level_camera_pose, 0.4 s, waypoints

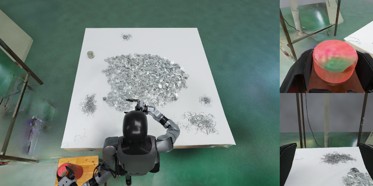R -67 932 412, -97 -21 7, 8 0 100, 82. L -442 1052 34, -71 15 69, 69 -2 72, 53. Camera 1126, 2 88 48, 100 -2 0
R483733353403479507508500600082 L390763258429515569569498572053

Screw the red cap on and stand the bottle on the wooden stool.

R483733353403479508508500600082 L389764257427516567567499574019
